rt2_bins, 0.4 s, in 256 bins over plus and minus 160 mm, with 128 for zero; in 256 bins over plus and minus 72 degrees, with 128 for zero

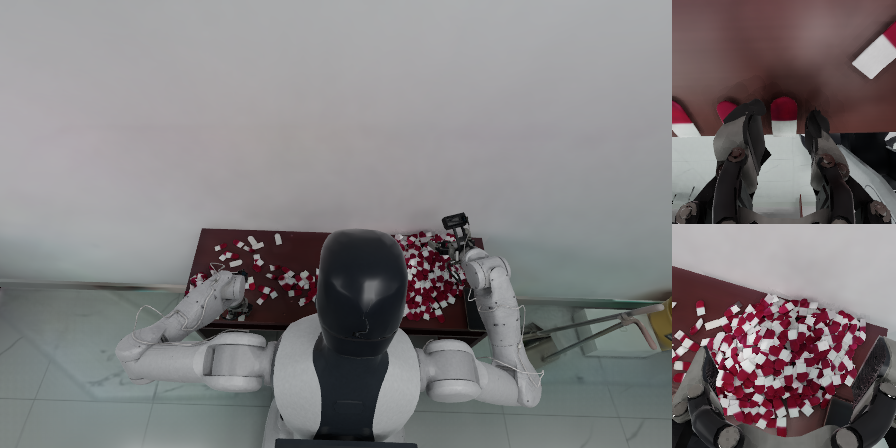R 457 -337 315, 79 23 -57, 30 -95 3, 120. L 276 367 14, 0 -1 -100, -1 -100 1, 33. Camera -186 40 1403, 53 -1 -85, 3 -100 3

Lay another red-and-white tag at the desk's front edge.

0 128 128 128 128 128 128 0 148 108 140 128 128 103 186
